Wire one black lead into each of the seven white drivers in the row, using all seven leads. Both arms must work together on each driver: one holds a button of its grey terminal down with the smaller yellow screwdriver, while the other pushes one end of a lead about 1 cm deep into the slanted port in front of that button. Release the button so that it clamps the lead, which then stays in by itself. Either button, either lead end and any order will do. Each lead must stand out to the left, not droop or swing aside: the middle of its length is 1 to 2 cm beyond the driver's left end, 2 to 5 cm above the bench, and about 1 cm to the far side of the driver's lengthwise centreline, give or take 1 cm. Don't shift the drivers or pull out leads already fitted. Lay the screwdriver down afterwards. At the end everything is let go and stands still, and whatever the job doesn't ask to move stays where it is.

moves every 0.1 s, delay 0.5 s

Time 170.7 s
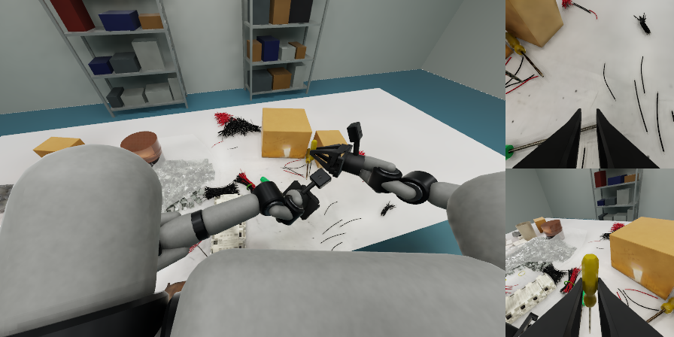C547 R548591355422515561563517576017e622545255 L553626333566561543551506414017e447589280

R537497494501504497490 L523523514499499500500e532513495
R525499496501503498490 L517511509e524514490
R525497497502503498490 L511508504
R530495497502504498490 L508510504
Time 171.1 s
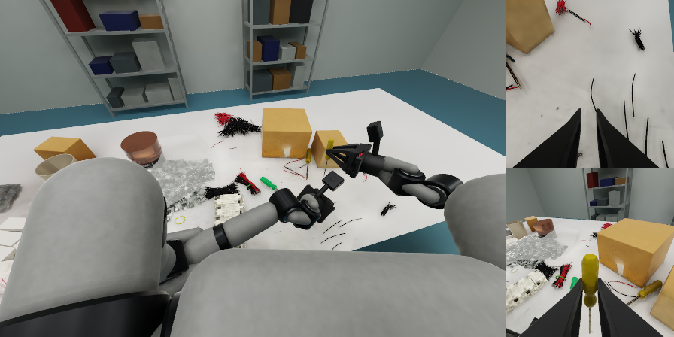C547 R560589353426515566568514572017e623533254 L565630333567559544554501416017e459598275

R539496496502505497490 L506513506
R525495498502503498490 L505506505e511507492
R523496497501503498490 L503501503e508508490
R529494496502503498490 L500502500
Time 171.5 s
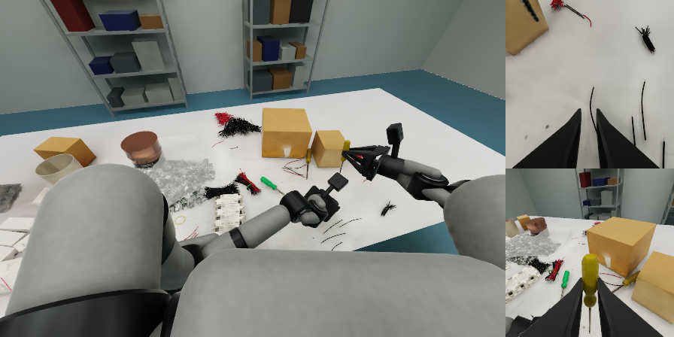C547 R571588351430516570572511569017e622525252 L572635336568559544555499416017e468601274

R538495495502504497490
R525496497502503498490 L500499502
R519496497502503498490
R520495498502503499490 Le504506492
